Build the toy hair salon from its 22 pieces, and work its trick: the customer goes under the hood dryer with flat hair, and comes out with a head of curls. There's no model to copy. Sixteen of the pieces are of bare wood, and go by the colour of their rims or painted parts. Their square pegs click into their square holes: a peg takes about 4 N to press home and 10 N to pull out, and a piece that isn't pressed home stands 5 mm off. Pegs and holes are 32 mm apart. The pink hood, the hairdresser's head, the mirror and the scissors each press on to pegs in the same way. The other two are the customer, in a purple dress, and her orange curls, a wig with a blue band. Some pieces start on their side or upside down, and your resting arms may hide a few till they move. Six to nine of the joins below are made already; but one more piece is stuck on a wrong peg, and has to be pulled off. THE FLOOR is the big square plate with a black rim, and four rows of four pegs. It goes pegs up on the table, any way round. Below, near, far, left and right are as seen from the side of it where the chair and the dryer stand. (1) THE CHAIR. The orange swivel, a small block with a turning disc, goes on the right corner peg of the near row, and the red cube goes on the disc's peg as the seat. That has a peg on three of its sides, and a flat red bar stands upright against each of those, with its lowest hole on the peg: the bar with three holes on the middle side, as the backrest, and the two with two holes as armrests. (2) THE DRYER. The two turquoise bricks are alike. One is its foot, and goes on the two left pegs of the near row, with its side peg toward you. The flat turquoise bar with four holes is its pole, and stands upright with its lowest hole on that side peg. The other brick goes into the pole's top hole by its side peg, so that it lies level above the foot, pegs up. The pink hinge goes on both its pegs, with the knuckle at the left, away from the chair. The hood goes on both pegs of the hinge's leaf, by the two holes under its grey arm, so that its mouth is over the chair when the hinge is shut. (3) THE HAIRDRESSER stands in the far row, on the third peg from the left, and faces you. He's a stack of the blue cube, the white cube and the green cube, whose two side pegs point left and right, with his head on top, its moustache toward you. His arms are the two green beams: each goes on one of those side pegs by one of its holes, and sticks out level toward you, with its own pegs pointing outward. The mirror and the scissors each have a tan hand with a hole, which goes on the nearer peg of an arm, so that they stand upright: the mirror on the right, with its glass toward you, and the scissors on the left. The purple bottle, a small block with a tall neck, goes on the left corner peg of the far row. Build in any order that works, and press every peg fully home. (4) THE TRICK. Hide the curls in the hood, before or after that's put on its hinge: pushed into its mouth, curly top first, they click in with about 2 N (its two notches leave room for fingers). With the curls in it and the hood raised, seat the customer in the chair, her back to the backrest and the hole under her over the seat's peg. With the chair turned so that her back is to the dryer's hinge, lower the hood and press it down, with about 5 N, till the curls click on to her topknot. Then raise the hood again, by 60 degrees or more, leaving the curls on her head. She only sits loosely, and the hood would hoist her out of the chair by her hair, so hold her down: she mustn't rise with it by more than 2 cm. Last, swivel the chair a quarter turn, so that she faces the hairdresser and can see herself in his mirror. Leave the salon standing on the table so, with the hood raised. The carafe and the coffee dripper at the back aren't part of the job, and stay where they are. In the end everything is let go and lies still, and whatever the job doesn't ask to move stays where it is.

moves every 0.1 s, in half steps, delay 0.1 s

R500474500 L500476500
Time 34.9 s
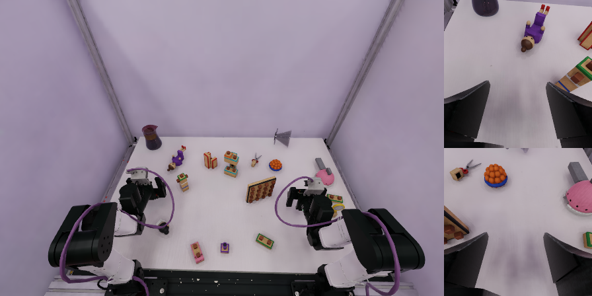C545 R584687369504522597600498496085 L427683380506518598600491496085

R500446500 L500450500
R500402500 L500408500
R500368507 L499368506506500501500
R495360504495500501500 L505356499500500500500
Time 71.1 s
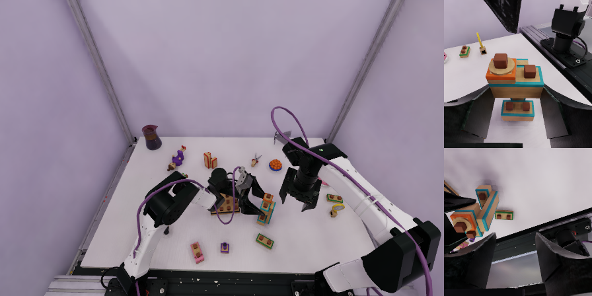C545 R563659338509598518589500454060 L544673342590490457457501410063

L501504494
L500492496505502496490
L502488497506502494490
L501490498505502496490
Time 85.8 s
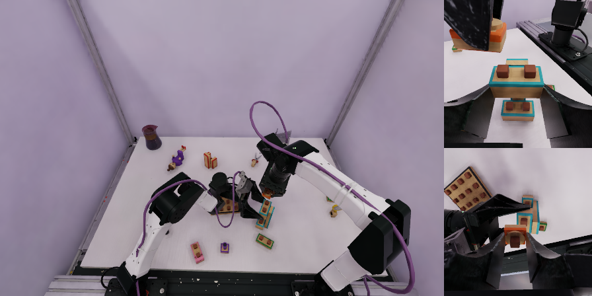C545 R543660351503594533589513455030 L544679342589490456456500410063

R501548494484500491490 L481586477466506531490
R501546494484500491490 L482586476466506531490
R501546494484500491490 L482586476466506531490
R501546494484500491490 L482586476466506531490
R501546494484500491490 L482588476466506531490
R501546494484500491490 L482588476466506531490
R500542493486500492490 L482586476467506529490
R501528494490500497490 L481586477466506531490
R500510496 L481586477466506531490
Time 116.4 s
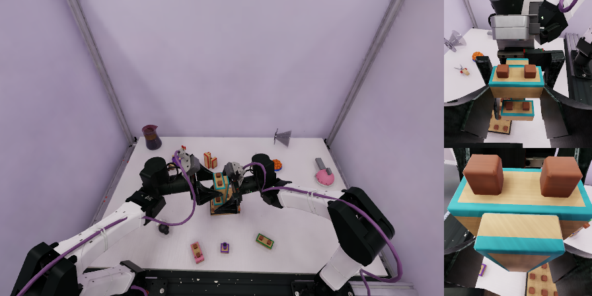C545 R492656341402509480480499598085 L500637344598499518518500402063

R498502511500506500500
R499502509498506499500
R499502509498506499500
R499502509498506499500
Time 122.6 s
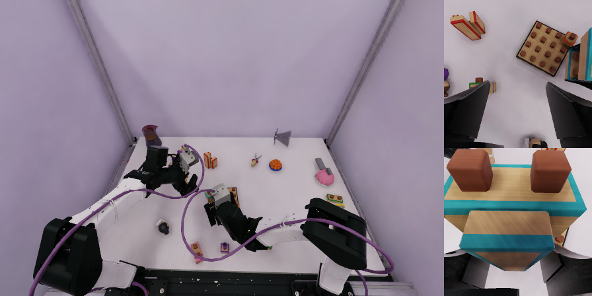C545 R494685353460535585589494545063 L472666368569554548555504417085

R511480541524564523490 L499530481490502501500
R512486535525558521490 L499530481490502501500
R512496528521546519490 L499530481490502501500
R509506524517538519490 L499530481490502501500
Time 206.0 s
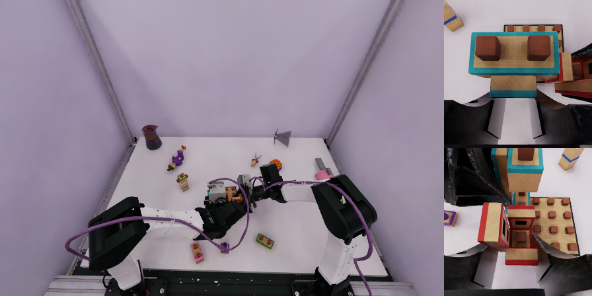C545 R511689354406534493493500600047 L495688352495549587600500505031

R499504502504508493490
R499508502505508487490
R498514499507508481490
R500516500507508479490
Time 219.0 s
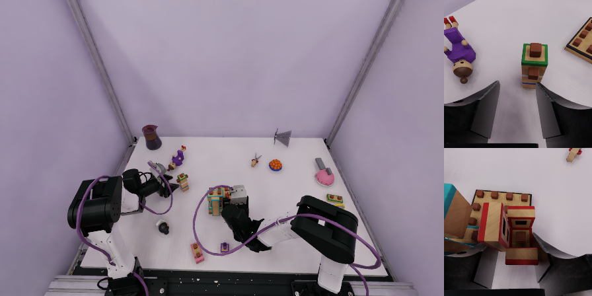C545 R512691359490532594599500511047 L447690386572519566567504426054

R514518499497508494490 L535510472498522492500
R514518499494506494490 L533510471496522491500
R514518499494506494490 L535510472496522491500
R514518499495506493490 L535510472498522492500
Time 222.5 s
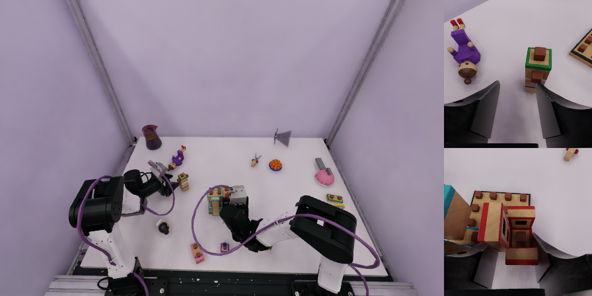C545 R512691359491532594600500509047 L448689387569517571571505430054

R514518499495504493490 L536522465495520493500
R513518498497504494490 L536522465495520493500
R514518496497504494490 L536522465494520494500
R514518496495504493490 L536520465492520493500
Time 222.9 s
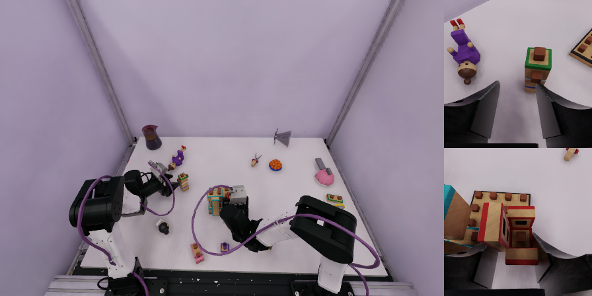C545 R512691359491532594600500509047 L448689387569517571571505430054

R514518499497504494490 L536522465492520493500
R514518499497504494490 L536520465492520493500
R513518498497504494490 L536522465492520493500
R513518498497504494490 L536520465492520493500
R513518498497504494490 L536520465492520493500
R514518499497504494490 L536522465492520493500
R514518499495504493490 L536520465492520493500
R514518499497504494490 L536520465492520493500
R513518498497504494490 L536522465492520493500
R514518496497504494490 L536520465492520493500
R513518498495504493490 L536522465492520493500
R514518499497504494490 L536520465492520493500
R514518499497504494490 L536520465492520493500
R513518498497504494490 L536520465492520493500
R514518496497504494490 L536520465492520493500
R513518498495504493490 L536520465492520493500
R513518498497504494490 L532520468492520493500
R514518499497504494490 L525514473495518493500
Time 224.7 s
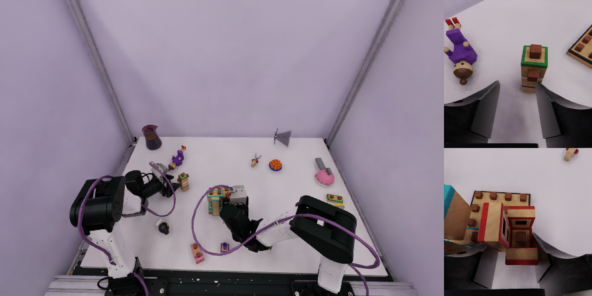C545 R512691359491532594600500509047 L449690386570517569570503428054

R514518499497504494490 L518506480499514495500
R513518498495504493490 L515500486500512496500
R513518498495504493490 L514496487502510497500
R513518498497504494490 L510496490502510497500
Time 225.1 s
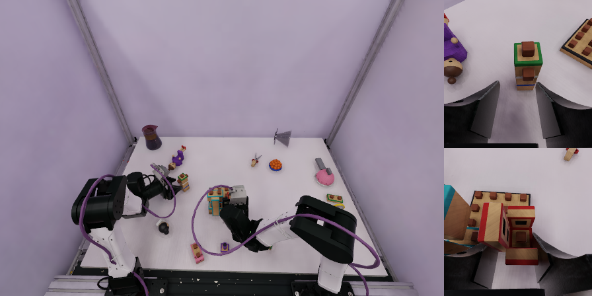C545 R512691359491532594600500509047 L451692384572518567568501426054

R513518498497504494490 L510496490502510497500
R513518498497504494490 L517494487502510497500
R514518499497504494490 L522494485503512495500
R514518499497504494490 L525494484503512495500
R514518499495504493490 L525492484503512495500
R513518498497504494490 L529494494503514495500
R513518498497504494490 L531498499502516497500
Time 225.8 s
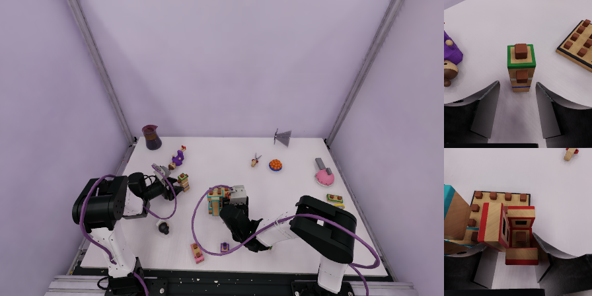C545 R512691359491532594600500509047 L453692383574517565566500425054

R514518496497504494490 L527498502502514497500
R513518498497504494490 L526492508504514498500
R514518499495504493490 L524490511504514498500
R514518499495504493490 L524490511504514498500
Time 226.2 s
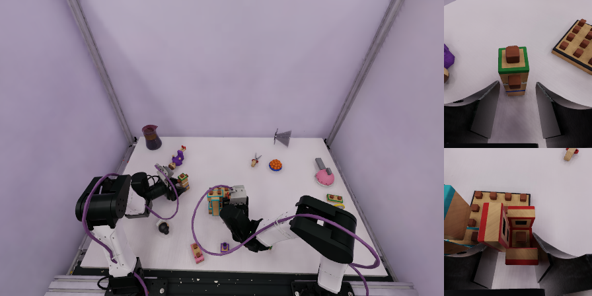C545 R512691359491532594600500509047 L456693383576517563564499423054

R514518499495504493490 L523494508502512497500
R514518496497504494490 L523498504501512498500
R514518496497504494490 L522498506501512498500
R514518496495504493490 L519496507502512497500
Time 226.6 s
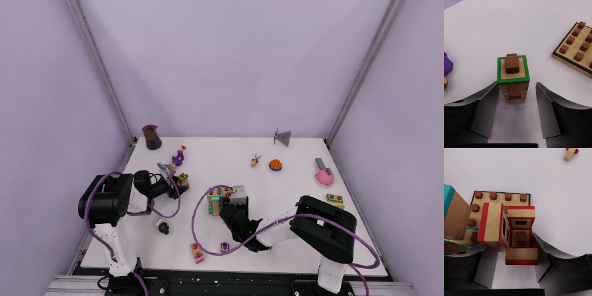C545 R512691359491532594600500509047 L458693385577517561562500422054

R514518499495504493490 L513496505502510497500
R514518499497504494490 L509496501501510498500
R513518498497504494490 L510494499501510498500
R514518496495504493490 L509490501502510497500
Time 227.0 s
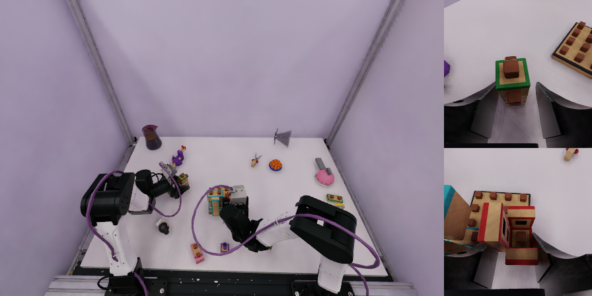C545 R512691359491532594600500509047 L459693386578517560561499421054

R513518498495504493490 L510490499504510498500
R513518498497504494490 L508490498504508498500
R513518498497504494490 L510492499504508498500
R513518498495504493490 L508492498504508498500
R513518498497504494490 L508492498504508498500
R513518498495504493490 L508492498502508497500
R514518499495504493490 L508492498504508498500
R513518498495504493490 L508492498502508497500
R513518498497504494490 L508492498504508498500
R513518498495504493490 L508492498504508498500
R514518499495504493490 L508492498504508498500
R514518499495504493490 L508492498504508498500
R513518498497504494490 L508492498504508498500
R514518496495504493490 L507492500503508499500
R514518496495504493490 L506492501503506499500
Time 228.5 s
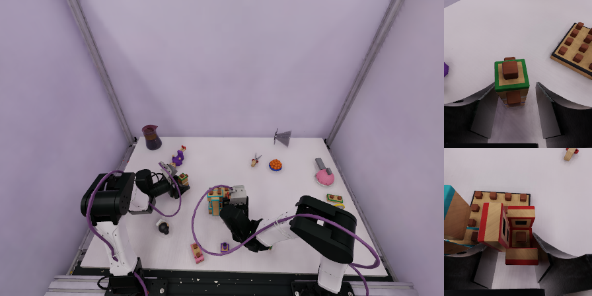C545 R512691359492532594600500509047 L460693386579517559560499420054

R513518498495504493490 L503492502
R513518498495504493490 L502496501
R513518498495504493490
R513518498495504493490
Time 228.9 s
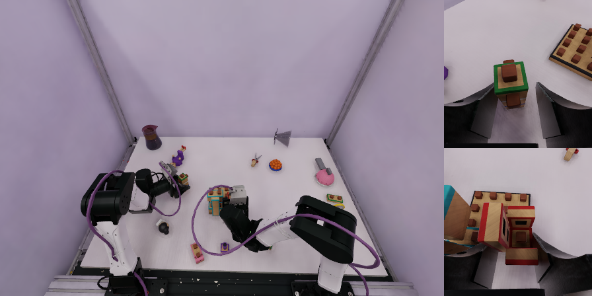C545 R512691359492532594600500509047 L460693386580516558559499419054

R513518498495504493490 L499498502500492500500
R513518498497504494490 L497500505500480500500
R513518498495504493490 L495500509500474500500
R514518499495504493490 L491502508499468502500
R513518498495504493490 L487498511502474501500
R513518498495504493490 L484494512502480501500
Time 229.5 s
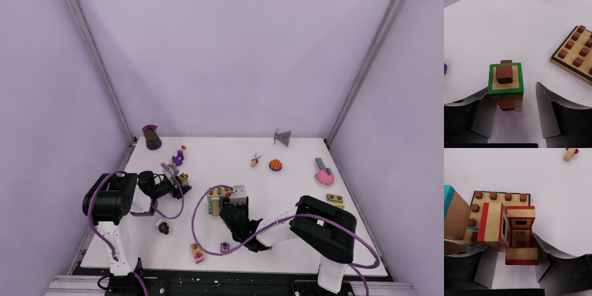C545 R512691359492532594600500509047 L461694386575517563565498424054

R513518498495504493490 L485490510503486502460
R513518498495504493490 L489490507503490502460
R513518498497504494490 L491490504503492502460
R513518498495504493490 L492490502502494501470
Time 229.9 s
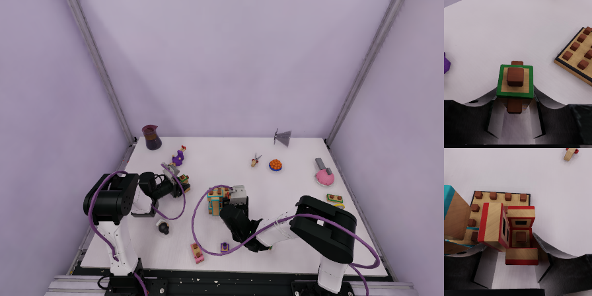C545 R512691359492532594600500509047 L461694386573517566568499426031

R513518498495504493490 L492490502502494501470
R513518498495504493490 L492490502502494501470
R513518498495504493490 L492490502502494501490
R513518498495504493490 L492490502502494501490
R514518499495504493490 L495492501502494501490
R513518498495504493490 L495492501
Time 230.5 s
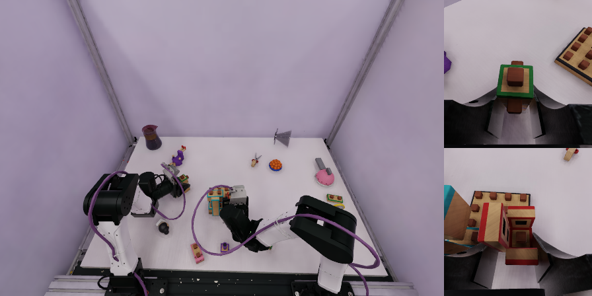C545 R512691359492532594600500509047 L461694387572517567568499427031

R513518498495504493490 L497492501
R514518496495504493490 L499492502
R513518498495504493490 L500492500
R514518499495504493490 L500492500
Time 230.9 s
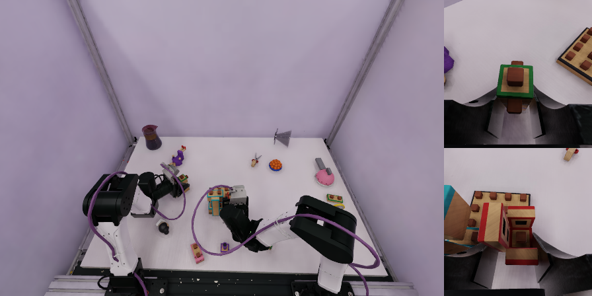C545 R512691359492532594600500509047 L460694387571517568570499428031

R514518499495504493490 L500492500
R513518498495504493490 L501492498
R514518496495504493490 L501492498
R513518498495504493490 L501494498
R513518498495504493490 L500496500
R513518498495504493490
R513518498495504493490
R513518498495504493490
R513518498495504493490
R513518498495504493490 L501482498
R513518498495504493490 L504468498501502498490
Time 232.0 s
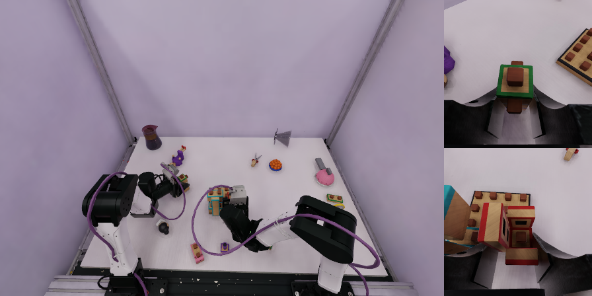C545 R512691359492532594600500509047 L460693387571517569570499428031

R513518498495504493490 L526454494500514500490
R513518498495504493490 L549448491500524500490
R514518499495504493490 L593462487499546502490
R514518499495504493490 L630472482502562504490
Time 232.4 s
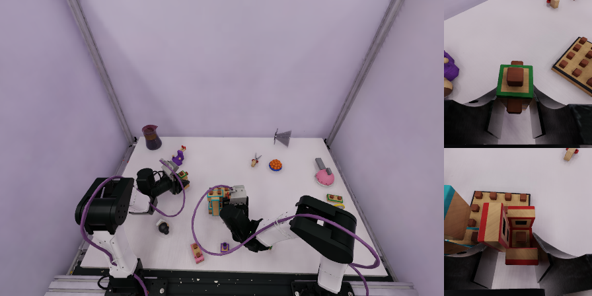C545 R512691359492532594600500509047 L462686387573516566567500426031

R513518498495504493490 L646482475507568504490
R514518496495504493490 L645492468510566503490
R513518498495504493490 L630506466505558503490
R513518498495504493490 L619514469502552504490
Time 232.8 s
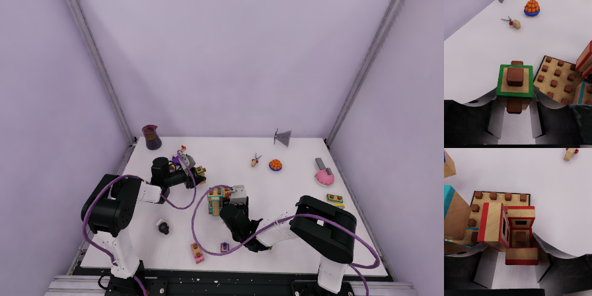C545 R512691359492532594600500509047 L484678385590513542542506409031

R513518498495504493490 L606512476495546504490
R513518498495504493490 L599508481491544504490
R513518498495504493490 L586514483485538505490
R513518498495504493490 L575520481482534508490
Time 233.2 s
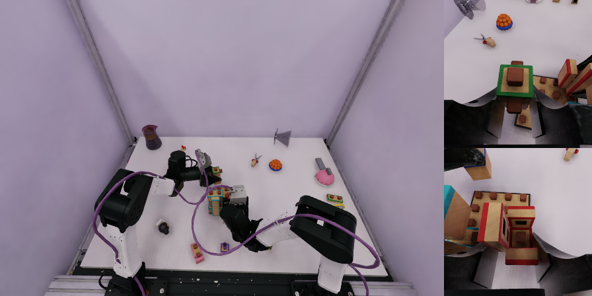C545 R512691359492532594600500509047 L502676383597513522521507403031

R513518498495504493490 L556540479482528508490
R513518498495504493490 L539554481482522508490
R513518498495504493490 L521562484485516505490
R513518498495504493490 L510562487488512505490
